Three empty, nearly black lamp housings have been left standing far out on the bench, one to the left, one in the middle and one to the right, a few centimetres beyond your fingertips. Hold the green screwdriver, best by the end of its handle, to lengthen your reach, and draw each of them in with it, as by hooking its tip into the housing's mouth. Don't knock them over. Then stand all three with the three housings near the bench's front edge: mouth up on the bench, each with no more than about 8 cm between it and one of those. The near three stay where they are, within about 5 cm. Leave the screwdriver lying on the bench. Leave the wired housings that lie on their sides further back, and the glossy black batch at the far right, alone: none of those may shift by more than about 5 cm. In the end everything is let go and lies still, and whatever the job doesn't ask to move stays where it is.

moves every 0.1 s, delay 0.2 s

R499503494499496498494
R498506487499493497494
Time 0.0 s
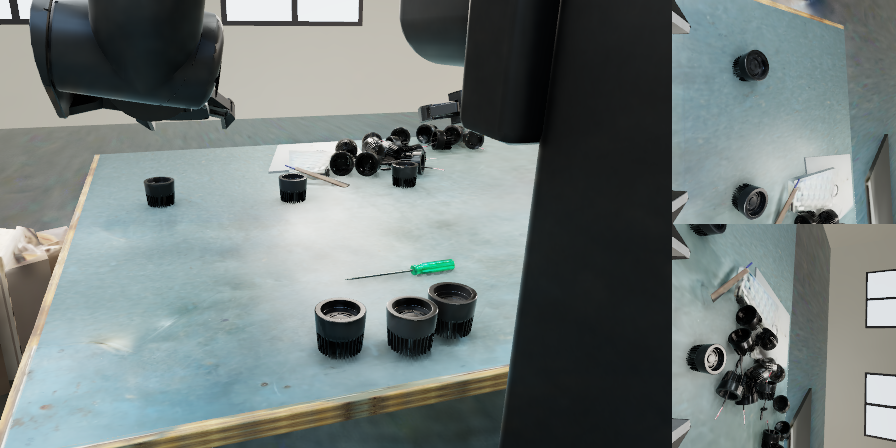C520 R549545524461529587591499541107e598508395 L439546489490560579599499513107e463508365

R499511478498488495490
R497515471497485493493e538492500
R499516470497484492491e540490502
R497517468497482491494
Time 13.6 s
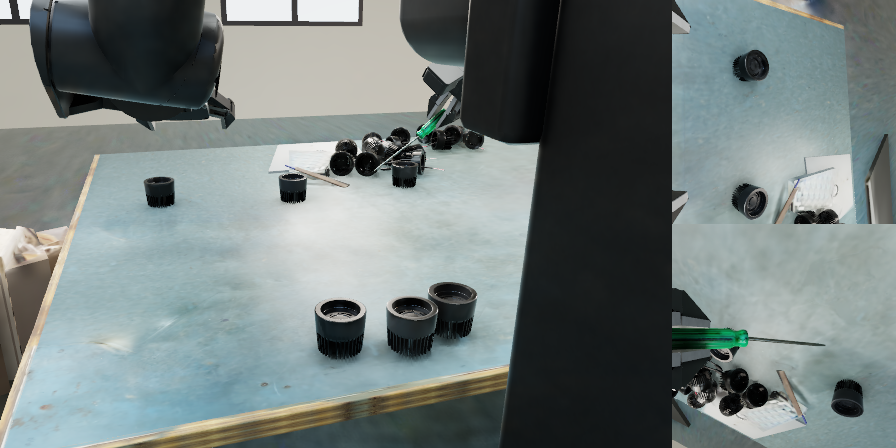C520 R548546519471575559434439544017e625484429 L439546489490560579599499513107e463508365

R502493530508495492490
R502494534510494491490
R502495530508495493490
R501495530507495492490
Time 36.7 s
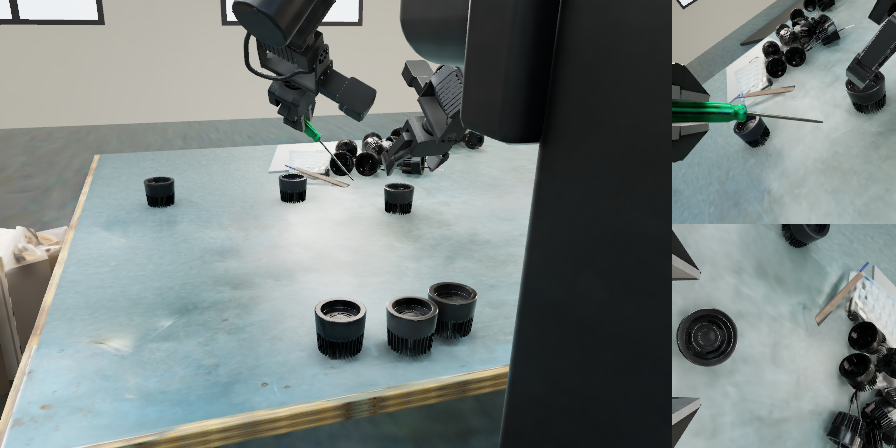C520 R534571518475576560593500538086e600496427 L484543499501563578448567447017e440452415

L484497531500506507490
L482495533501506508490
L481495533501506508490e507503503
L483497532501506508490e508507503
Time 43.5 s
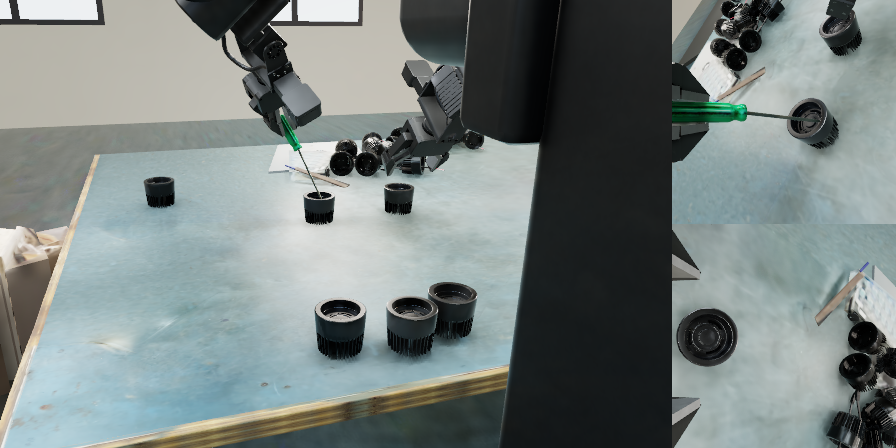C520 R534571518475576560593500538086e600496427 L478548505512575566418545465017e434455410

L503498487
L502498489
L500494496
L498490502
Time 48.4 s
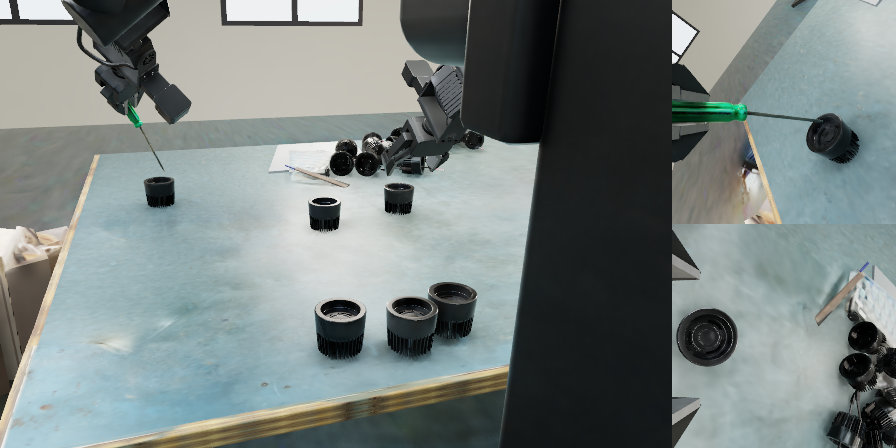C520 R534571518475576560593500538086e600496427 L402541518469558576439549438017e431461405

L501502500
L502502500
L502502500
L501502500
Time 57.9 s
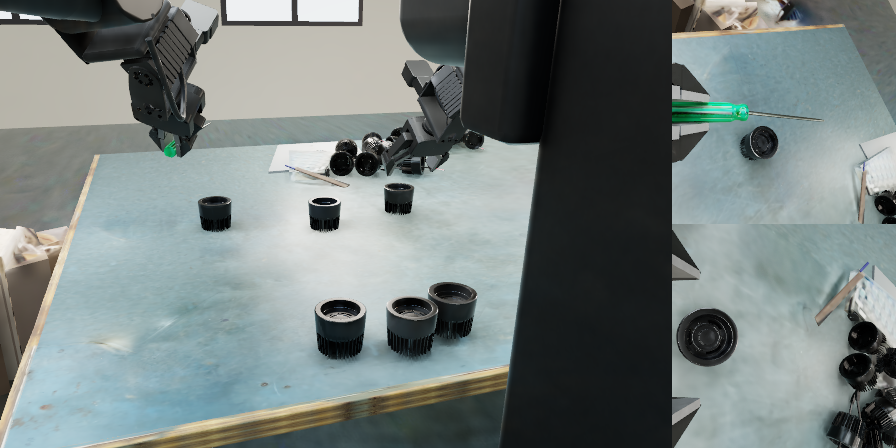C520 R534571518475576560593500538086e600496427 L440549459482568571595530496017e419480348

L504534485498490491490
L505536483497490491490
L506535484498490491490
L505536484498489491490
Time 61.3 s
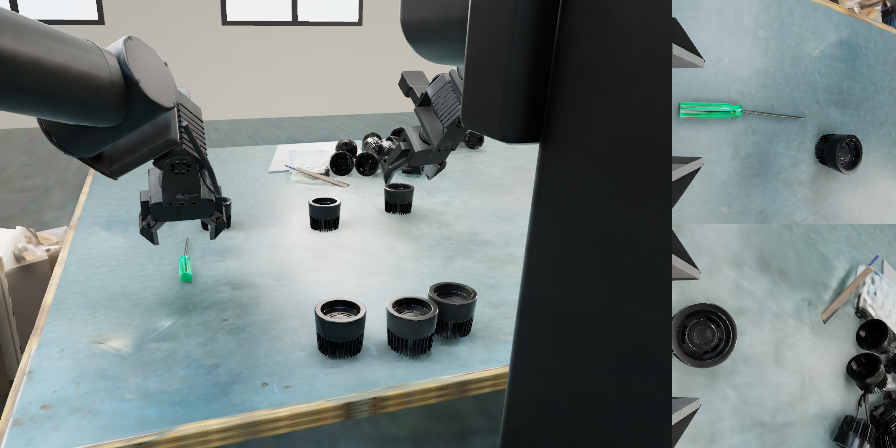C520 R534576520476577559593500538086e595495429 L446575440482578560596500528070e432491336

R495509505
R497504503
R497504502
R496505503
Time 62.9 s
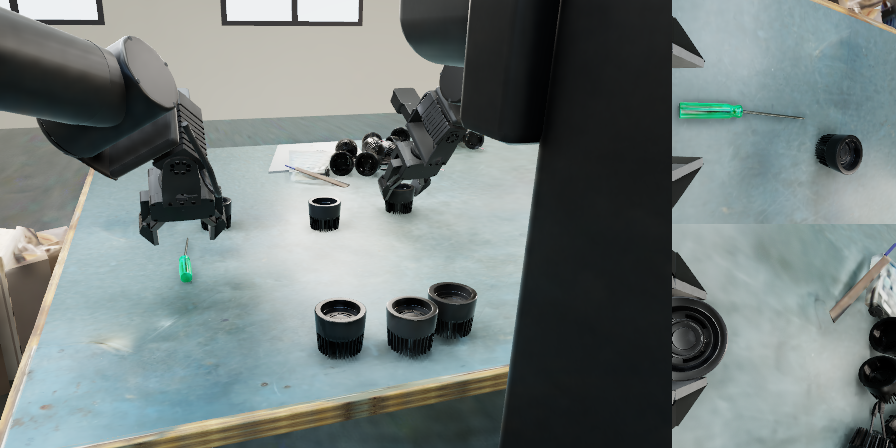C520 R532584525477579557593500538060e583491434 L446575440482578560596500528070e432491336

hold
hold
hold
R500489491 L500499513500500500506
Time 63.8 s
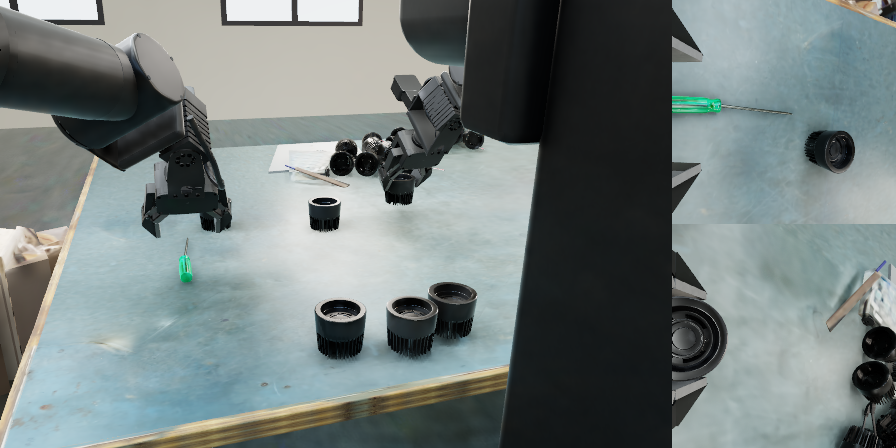C520 R531578517477579557592500538060e594495430 L446576449482579558596501528079e434494343

R503502476499499500490 L501494528501501499506
R504500471500499500490 L501496532500502500506
R504502463499498500490 L501492543502502500505
R504503475 L501494529
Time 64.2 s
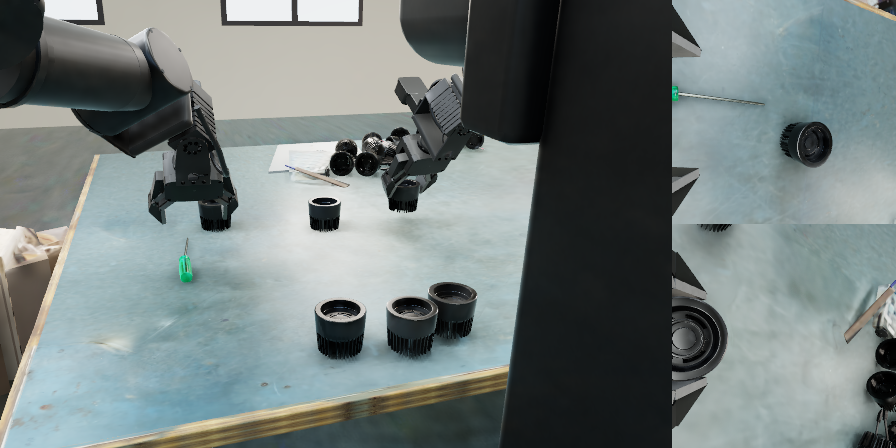C520 R532578506476579557592500540060e602498423 L446575460483579559596501526085e436497353

R503501476500498500490 L501494528
R504500470 L501496533
R504502461499498500490 L501492542501502500500
R503503474 L501492529
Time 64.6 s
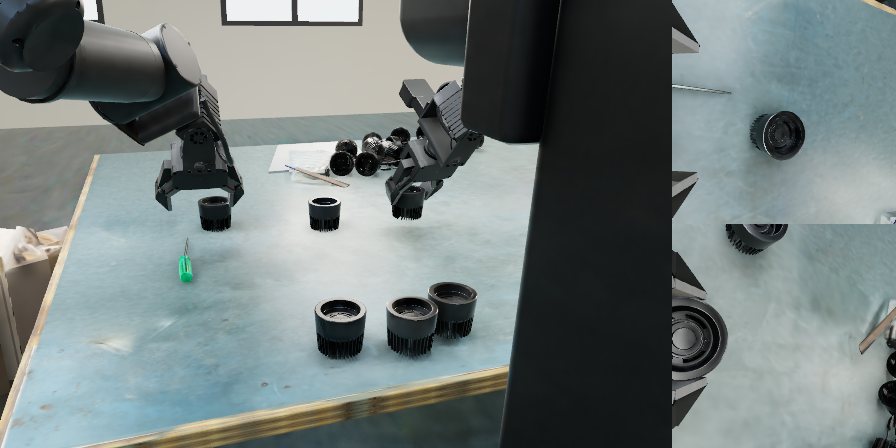C520 R532577495474578556591500542060e608500417 L446574472484579559597501525088e438498363

R503502475500498500490 L501493523e508500518
R503500469 L501497521e510500519
R503502459499498500490 L502495526
R503502475 L500494518
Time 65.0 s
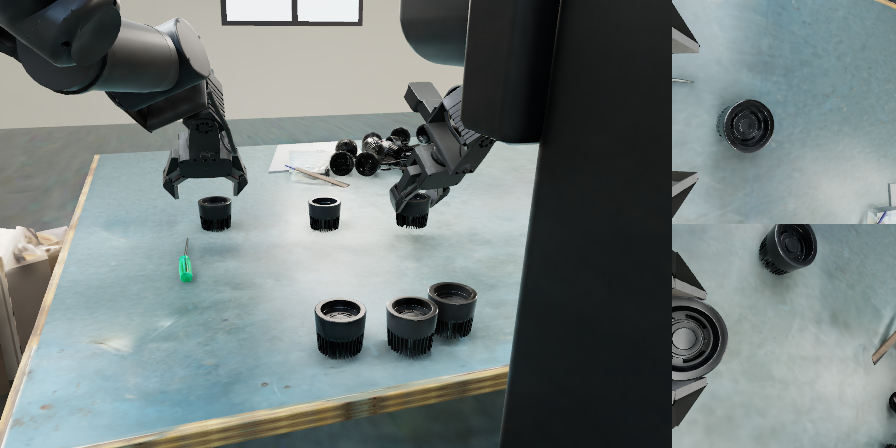C520 R533577484473578556590500543060e614500411 L446573482485579559597501524088e441497373

R504502476500498500490 L501495514
R503500470e511501480 L502497512
R503502459499498499490e512501476 L502496514500501500500
R503502475 L502496510
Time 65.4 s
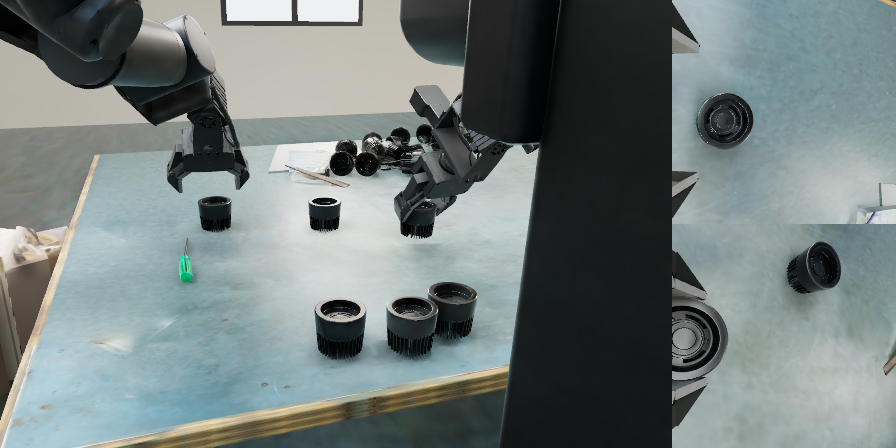C520 R533578473472578555589500545060e618500405 L445572488485579560597501524088e444497378

R503501477500498500490 L501497507
R504500470 L502498506
R503502459499498500490 L502498507
R502502474 L502497505
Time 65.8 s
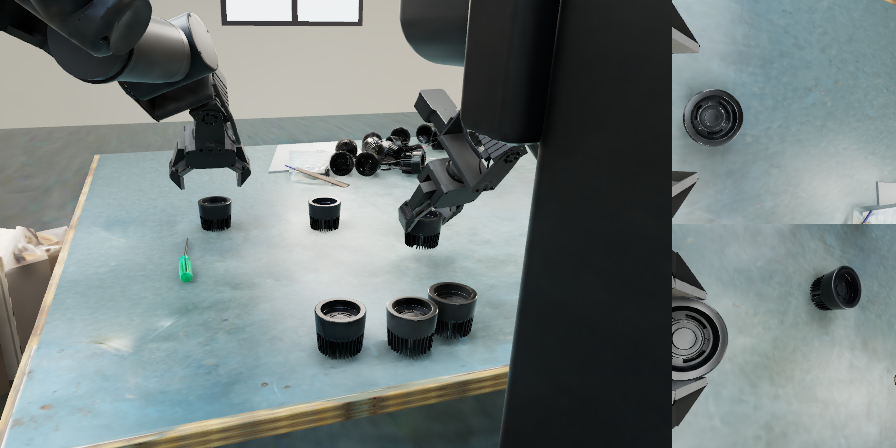C520 R534578461471578555588500547060e621501399 L446572491485579559597501524088e445496381

R503501476500498500490 L501498503
R504499470 L501498503
R504502458499497499490 L501498502
R502502473 L502498503
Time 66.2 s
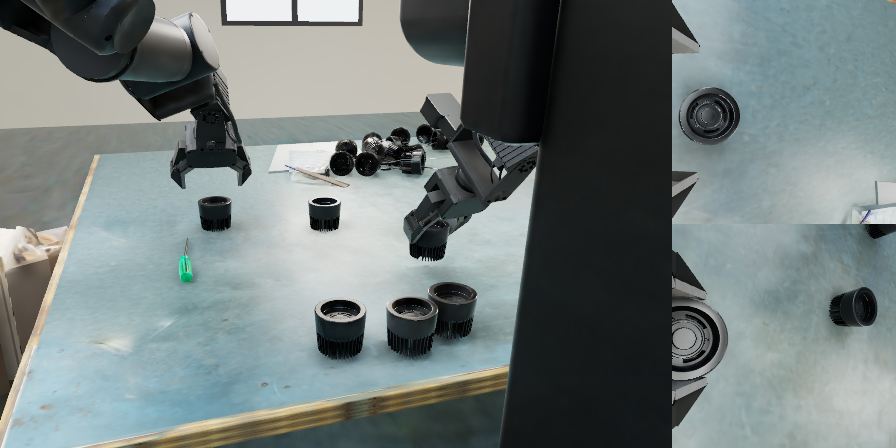C520 R534578450470578555587500549060e625500394 L446572492485579559597501524088e445496382

R502501476 L502498502
R503500471500499500490 L501499501
R503503465
R503510477e501500485
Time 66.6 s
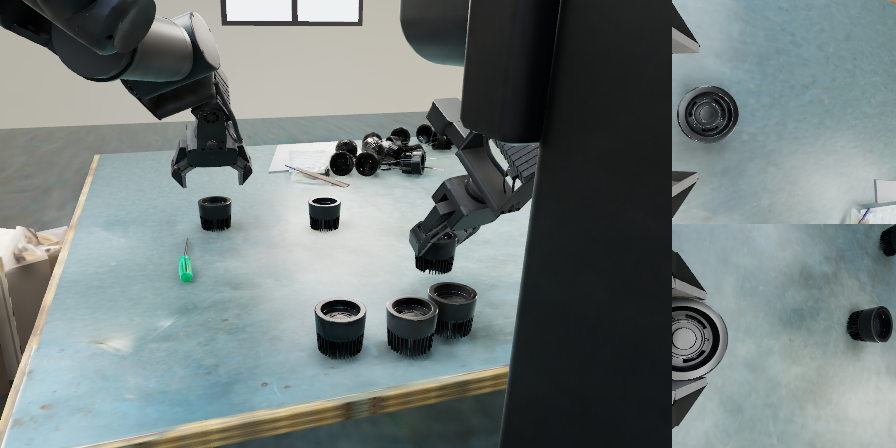C520 R535578439469578554586500551060e627499389 L446571492485579560597501523088e445496382

R501516488
R501516494
R501511498
R500505498500499500514
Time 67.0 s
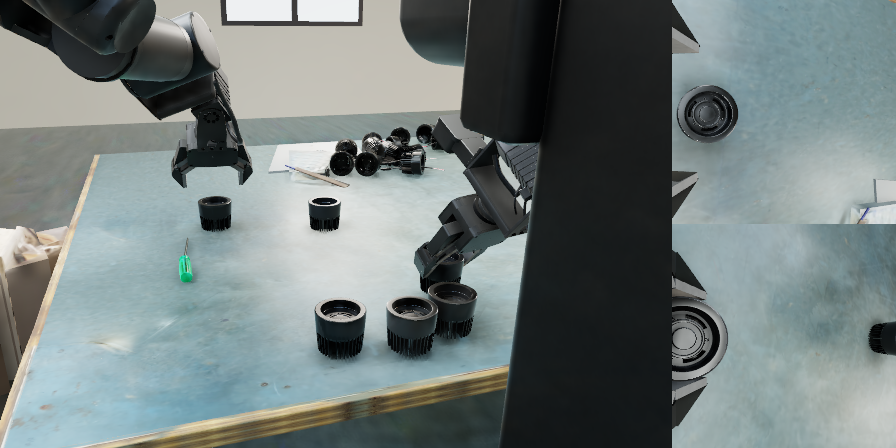C520 R535581431468579553586500551060e627499384 L446571492485579560597501523088e445496382

R499502499
R499500499500499500508
R500499500
R500487500
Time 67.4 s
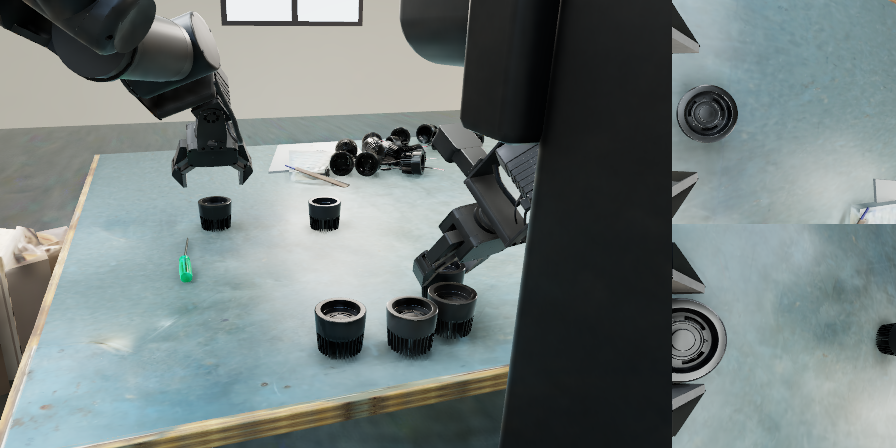C520 R535584430468579552586500552070e627499383 L446571492485579560597501523088e445496382

R500478500
R501480501
R501484500500500500509
R502486500500500500509
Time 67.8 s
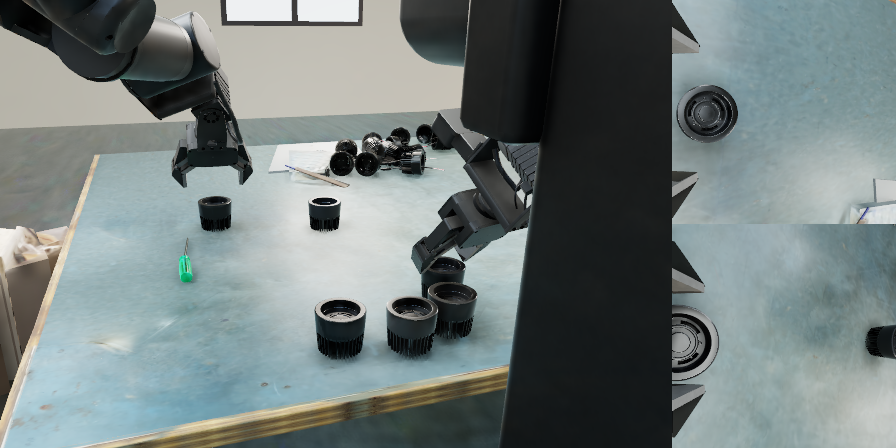C520 R535579430468579552585500552070e628498384 L446571492485579560597501523088e445496382

R501487500500500500507
R502490500
R501492500
R502493501
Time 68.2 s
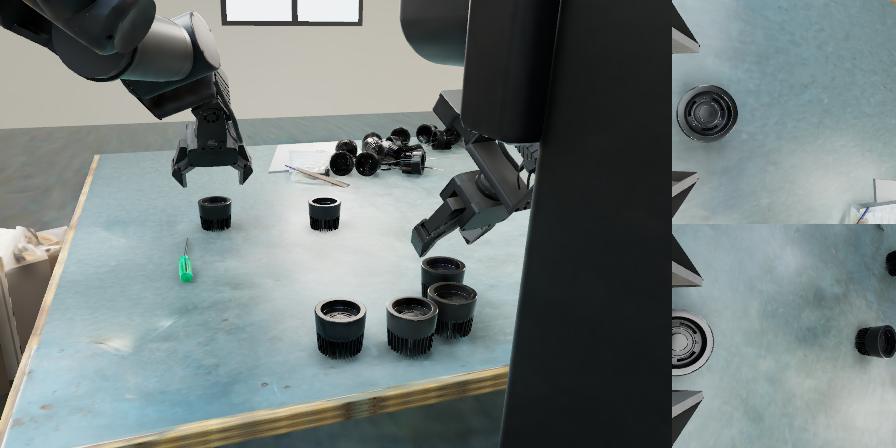C520 R535573430468579552585500552078e630497385 L446571492485579560597501523088e445496382

R502493500
R502492500
R502494500
R502497500
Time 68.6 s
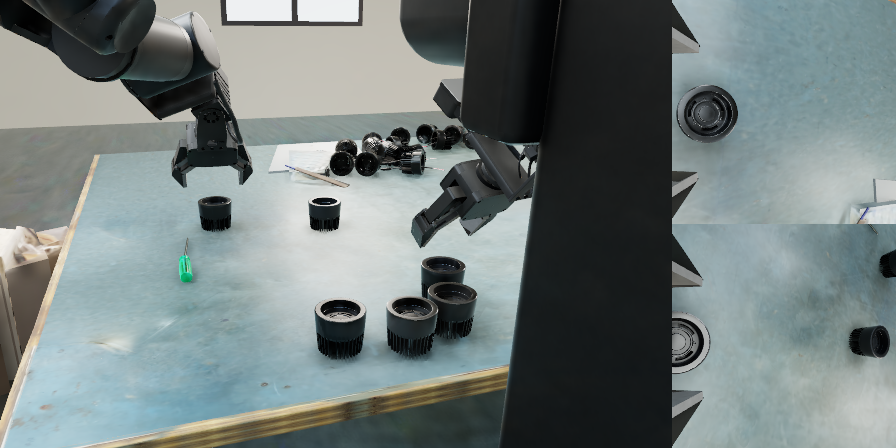C520 R535571430468579552585500552078e631496385 L446571492485579560597501523088e445496382

hold
hold
hold
hold
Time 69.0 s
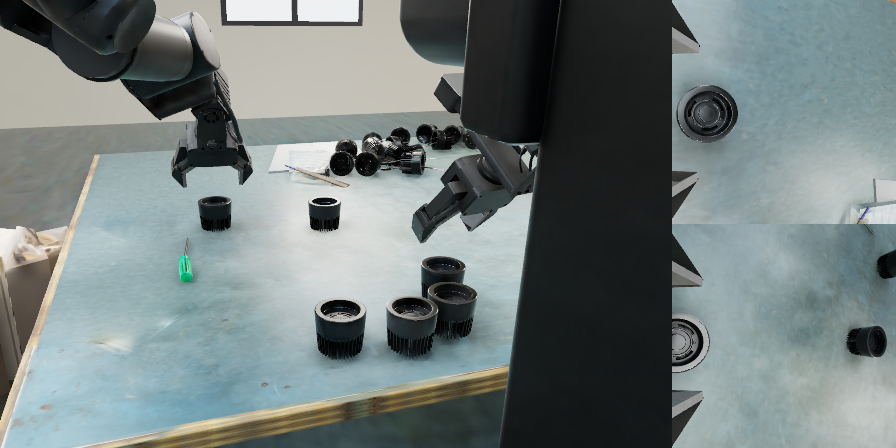C520 R535569430468579552585500552078e632496385 L446571492485579560597501523088e445496382

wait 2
L499509505
L498518510
L501513508
L501510508500501499493
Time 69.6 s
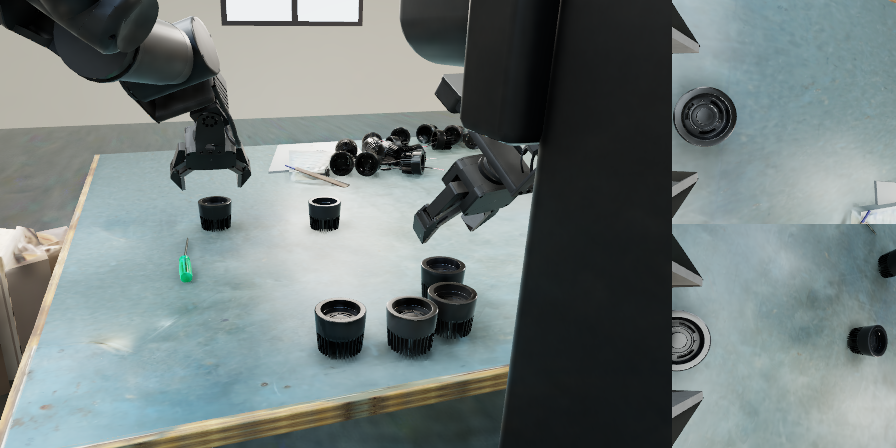C520 R535569430468579552585500552078e632496385 L445574493485579560597501523088e446495384

L499511509501501499493
L499513507500500500495
L501510507
L502505505
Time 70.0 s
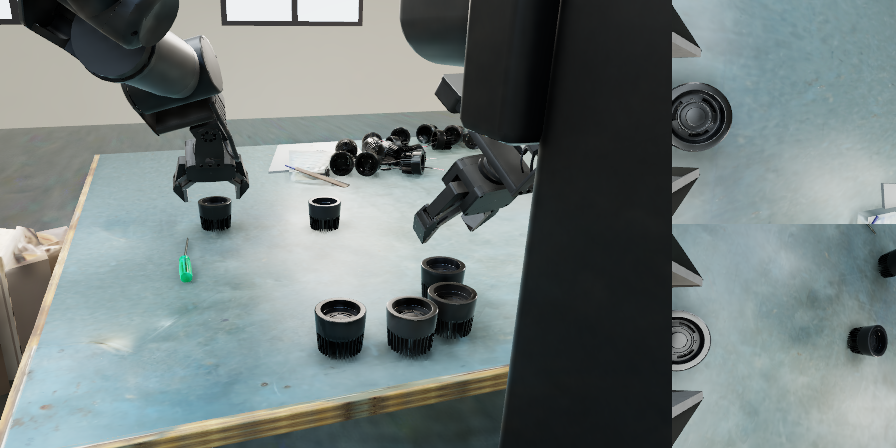C520 R535569430468579552585500552078e632496385 L445579496486579560597500522083e449494388

L502503504
L501505504
L501506504
L501505505
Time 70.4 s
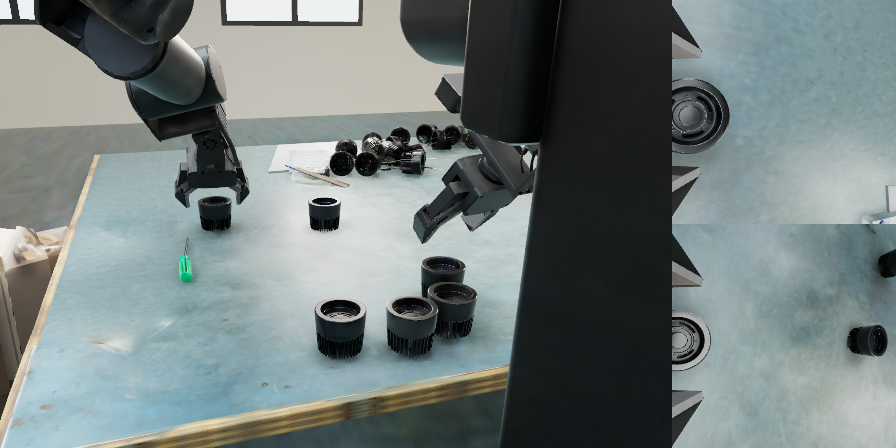C520 R535569430468579552585500552078e632496385 L445582498486579560597500522082e452494392

L501505505
L501503504
L502501502500500500464
L502499502500500500464
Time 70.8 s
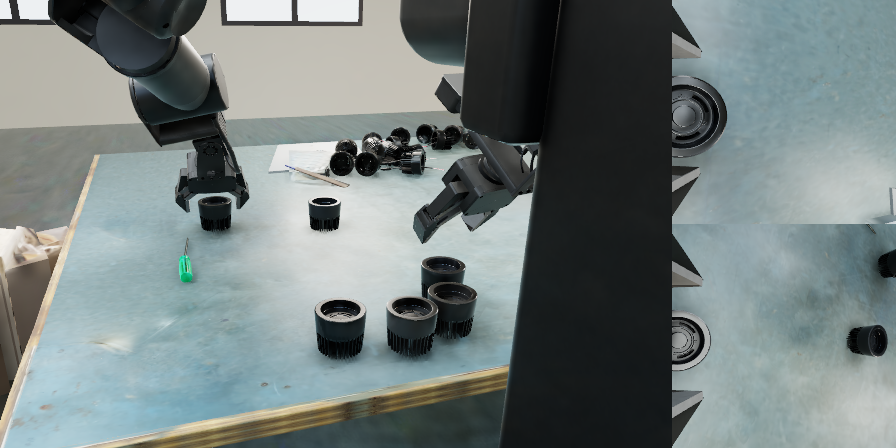C520 R535569430468579552585500552078e632496385 L444584499486579560597500522082e454493395

L502500501500500500474
L502500501500500500487
L502500501500500500487
L501500501500500500487
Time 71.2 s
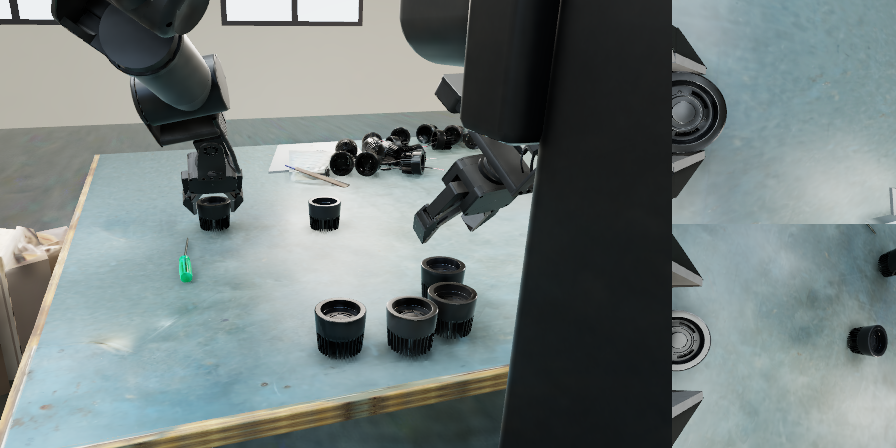C520 R535569430468579552585500552078e632496385 L444584499486579560597500522060e455492395

hold
hold
hold
hold
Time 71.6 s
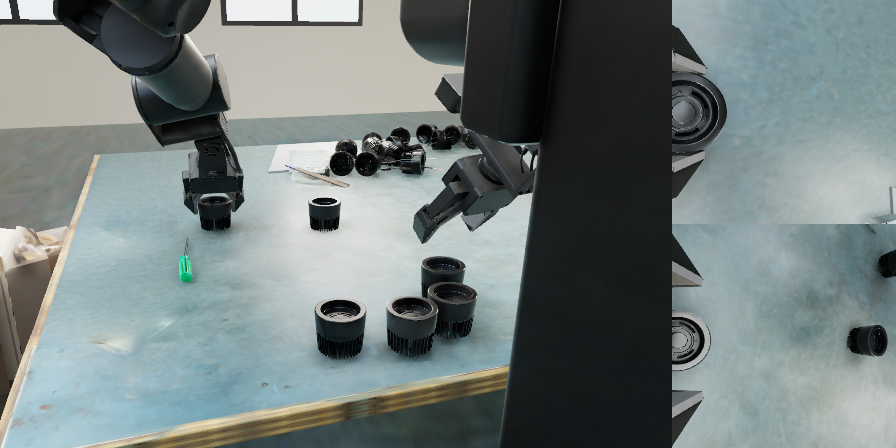C520 R535569430468579552585500552078e631496385 L445584499486579560597500522060e454493394

R493500512 L505489492
R486501523500499500500 L509478483
R480499533501498500505 L511485472500501500490
R479499535500498500505 L513497465500502500490
R479498536 L517503463499503499490
R479497536500499500500 L516504463
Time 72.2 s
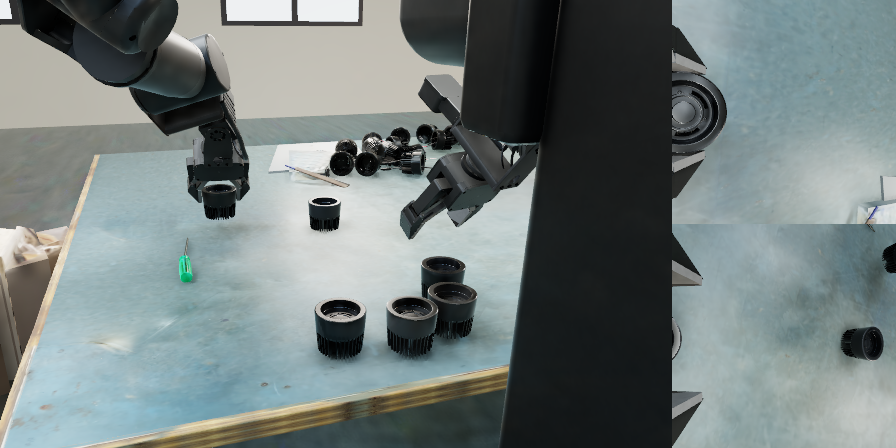C520 R531570438468580550584500554081e627499390 L449577493486578561598501522060e449496384

R479498534500498500500 L516503464499502500490
R478497536501498501500 L517503463499503500490
R486498523 L510503476
R486498523500499500505 L509503476
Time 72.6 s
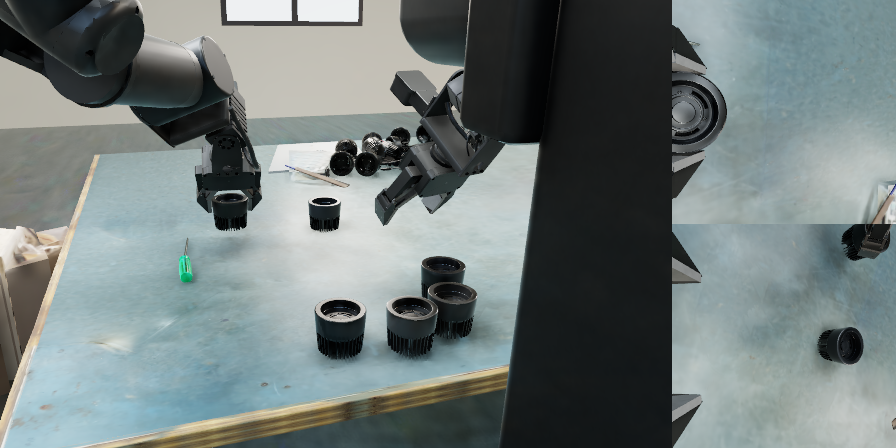C520 R523570451467581549583500556083e618502398 L456577480488578561598500518060e445500371

R483501526499498499505 L513501471500501500490
R478497535 L517503464500503500490
R486497523 L510503475
R486498522500499501500 L511502476
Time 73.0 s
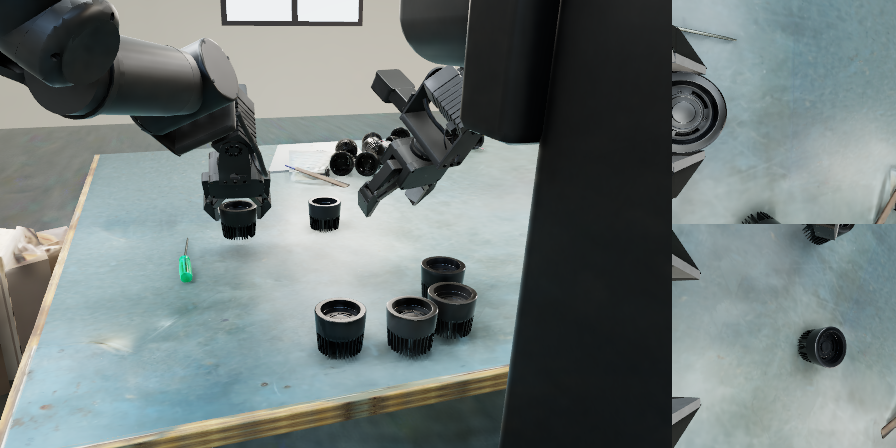C520 R518571461467581548581499558086e612503405 L461578470490578561599500516060e443501362

R483501526499498500500 L514500471500501500490
R478498534499498500500 L518503464499503499490
R485497522 L510503475
R486497522500499500500 L510502476e503500480
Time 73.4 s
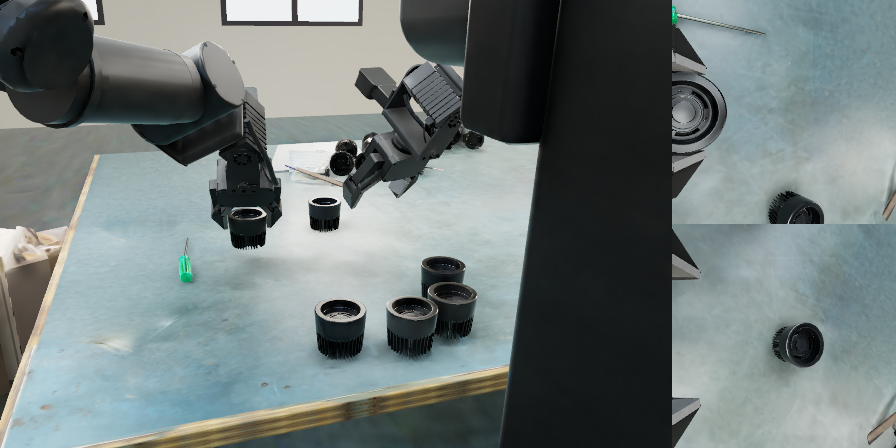C520 R512571471466582546581500559087e604503412 L466578459491578562599500514060e442501354

R483500525500498499500 L514500472500501500490e503499475
R478498533500498500500 L519503463499502500490
R485497521 L511502475
R489498517501499500500 L511502476499502500490
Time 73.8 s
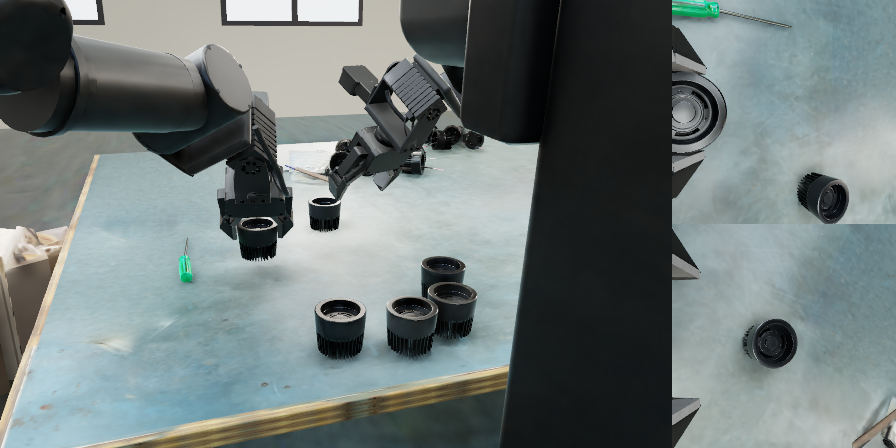C520 R507571481466582545579500561087e596501419 L472578449493578562599500511060e442500345

R488500516500498499500 L513500472
R486499519 L518502464499503499490
R490497513 L513503474
R493498508 L511502475
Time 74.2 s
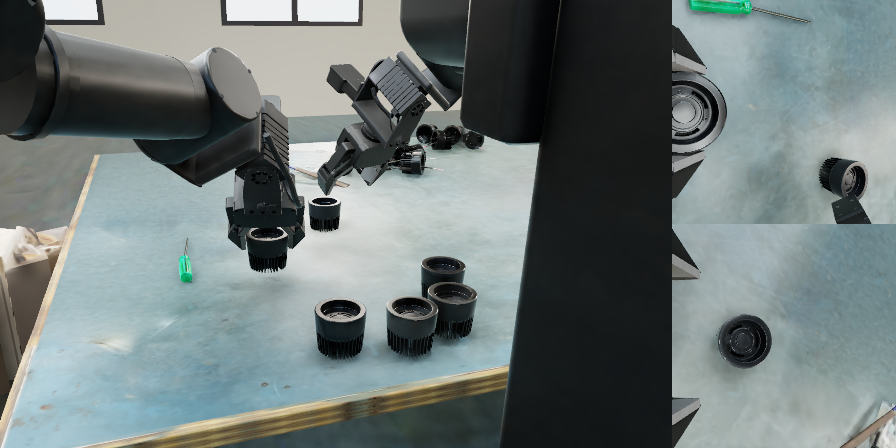C520 R503571489465583544578500562087e590499424 L477578439494578562600500509060e442499338

R493500508500499500500 L514500472500502500490
R492499510 L519502463
R494498507e496493510 L512502475e504496483
R495499504e499493510 L512502475499502500490
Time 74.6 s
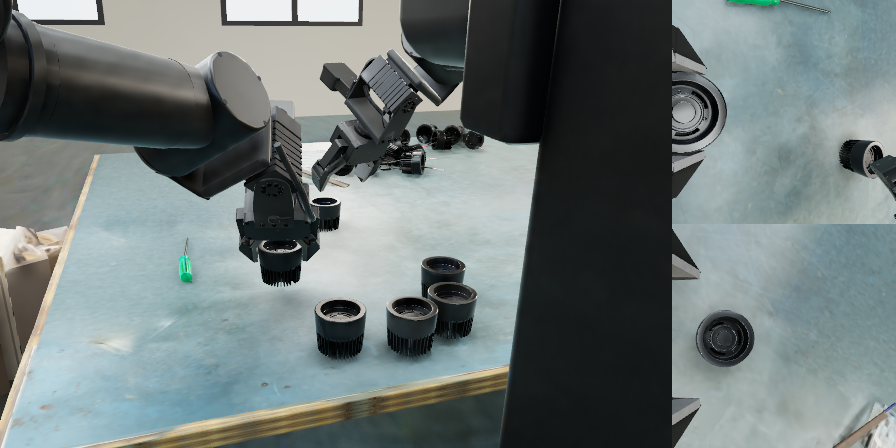C520 R500571493465583544578500562087e586497428 L482578429496578562600500506060e441497332

R499500505 L515501472
R499500505500499499500 L517503468499502500490
R499499502 L512511477
R498499500 L505517486
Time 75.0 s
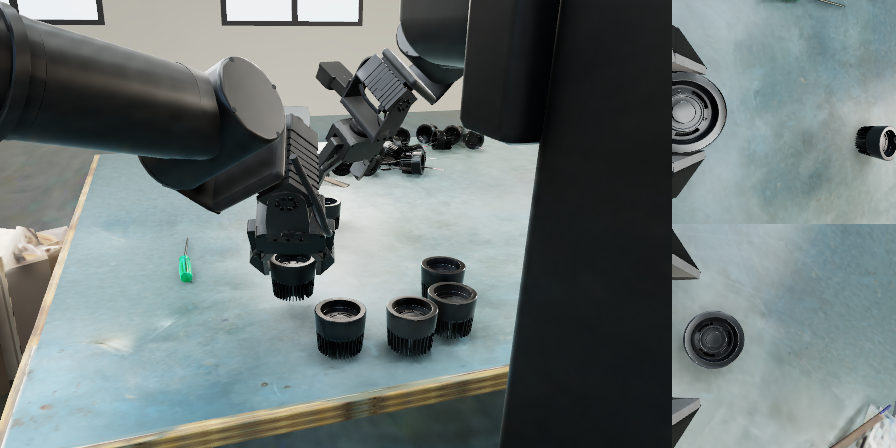C520 R499571494465583544578500563087e585495430 L487578419497578562600501504060e442495326

R498500499 L502515493
R498500499 L502511496
R498500499 L501505499500501499514
L501502500500501499505
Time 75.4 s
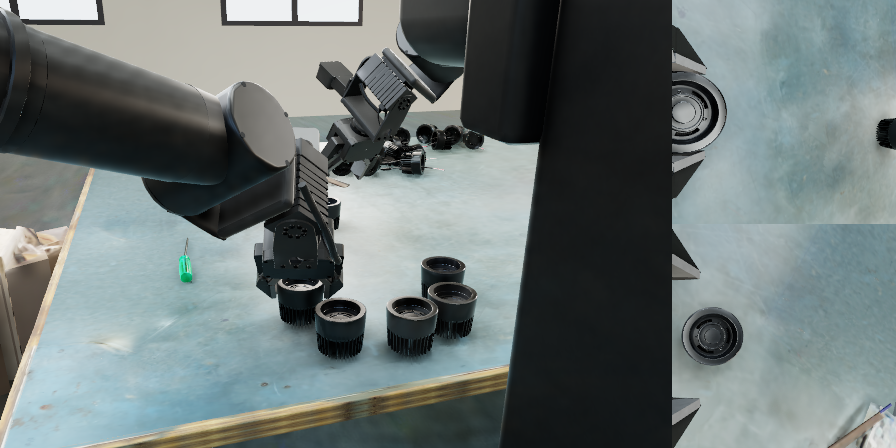C520 R499571495465583543578500563087e585494431 L489583414497579562600501503060e444495323

Re503496506 L499499501500500500509
Re503495506
R503500503 L499487500
R502500501 L499478500
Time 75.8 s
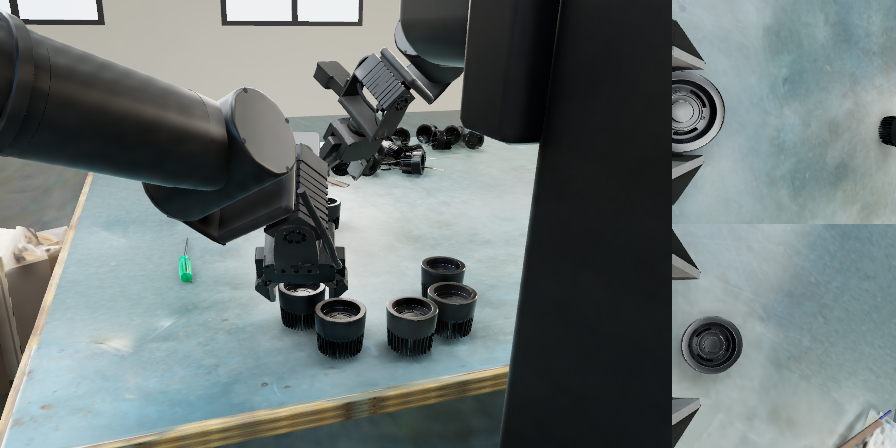C520 R498570494464583543577501564087e585494432 L490584414498579562600500503068e444495323

L499480500
L499485498500500500510
L499487498500500500510
L499488498500500500507
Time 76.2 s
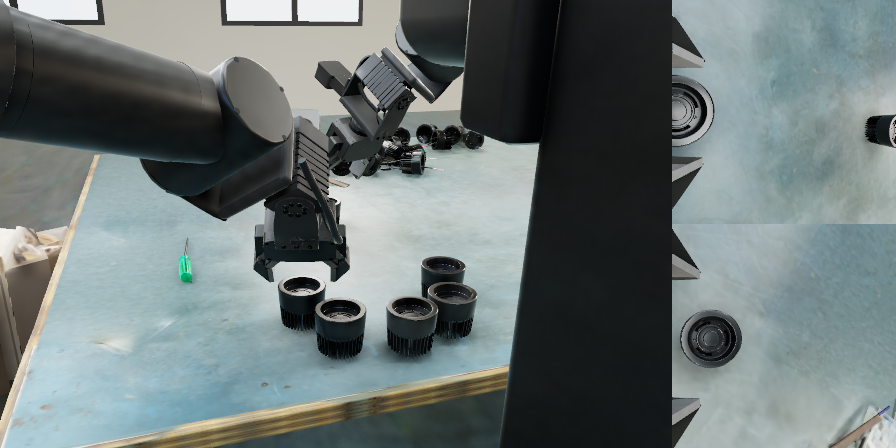C520 R498570495465583543577500563087e585493432 L490577415498579562600500503071e441493323

L499490498
L499492498
Re503496506 L499493498
Re503495506 L499493498e501498495
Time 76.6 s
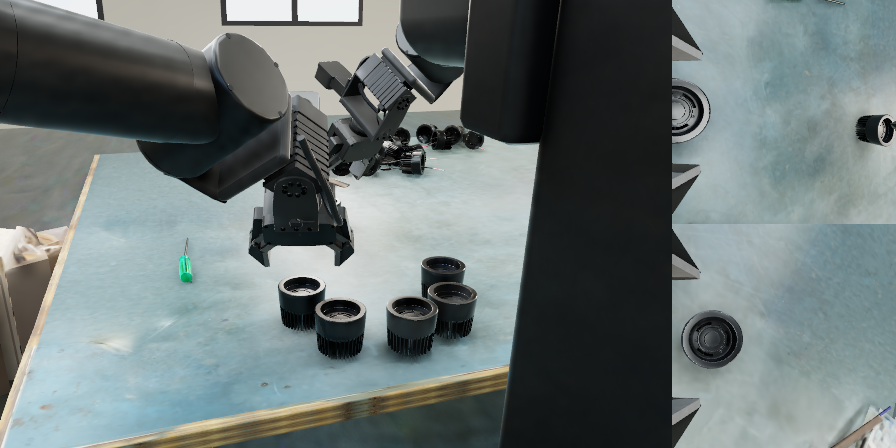C520 R499571494465583543577500563087e585493433 L490572415499578562600500503079e440492322

R501500502 L499493499e501498495
L500494499
L501497499
hold
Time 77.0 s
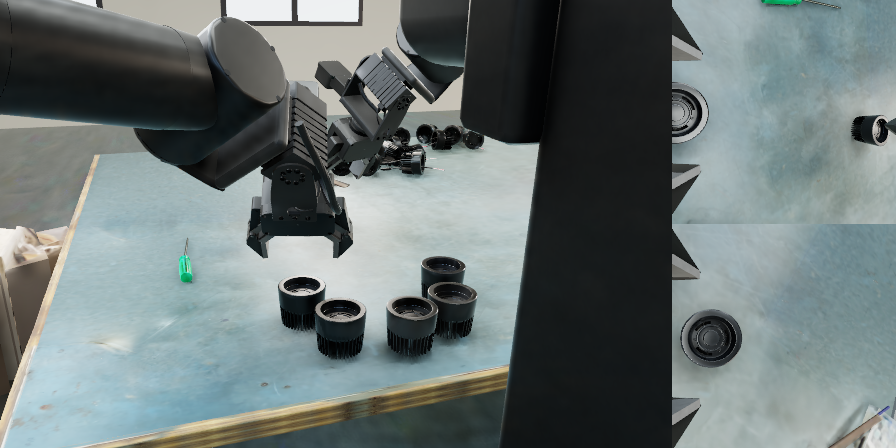C520 R499570495465583543577499564087e586492434 L489570414498578562600500503079e439491321

L499500498
hold
hold
hold
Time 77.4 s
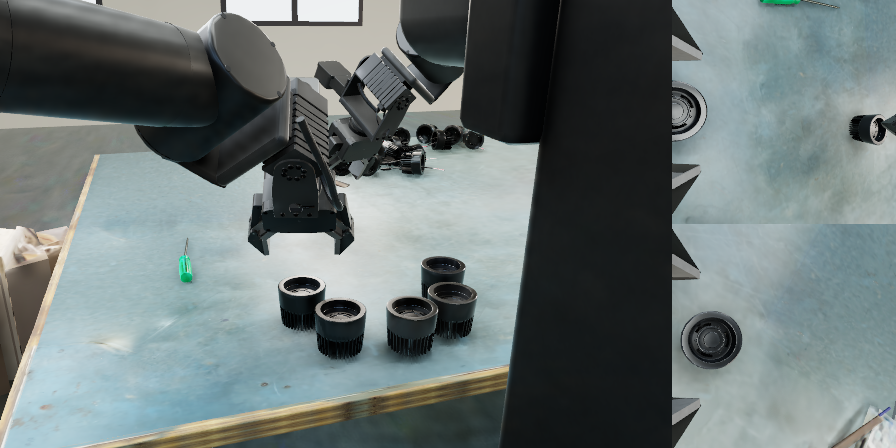C520 R498570494465583543577500563087e585492434 L489569414499578562600500503079e439491321

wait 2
R498510505
R495519508
R494514504
R494511503500500500494
R494512505500500501494
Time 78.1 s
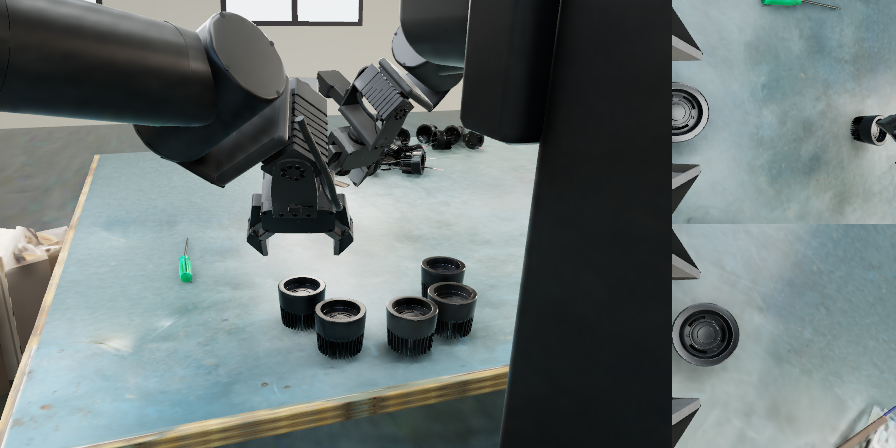C520 R498575497465583543578500563087e582491434 L489569414498578562600500503079e439490321

R494514503500499500495
R495511503
R496505501
R496504501
